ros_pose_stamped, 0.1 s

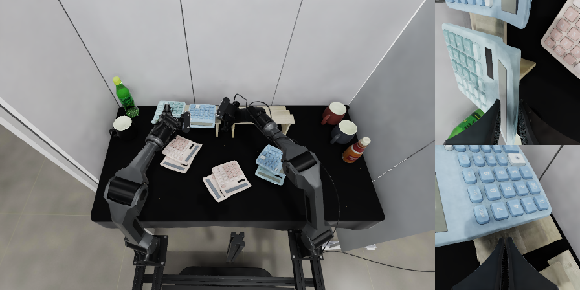R 505 16 131, 45 59 -67, 88 -43 21, 0. L 453 241 175, 58 21 -79, -81 7 -58, 16. Camera -128 41 985, 50 -1 -87, -3 -100 -1
right_pose: {position: {x: 0.5053, y: 0.0165, z: 0.1315}, orientation: {x: -0.750, y: -0.521, z: -0.388, w: 0.126}}
right_gripper: {position: 0.0000}
left_pose: {position: {x: 0.4527, y: 0.2408, z: 0.1748}, orientation: {x: -0.666, y: 0.671, z: -0.140, w: 0.295}}
left_gripper: {position: 0.0157}

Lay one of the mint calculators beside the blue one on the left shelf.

right_pose: {position: {x: 0.5020, y: 0.0149, z: 0.1176}, orientation: {x: -0.754, y: -0.527, z: -0.371, w: 0.127}}
left_pose: {position: {x: 0.4537, y: 0.2418, z: 0.1732}, orientation: {x: -0.666, y: 0.670, z: -0.138, w: 0.296}}
left_gripper: {position: 0.0000}
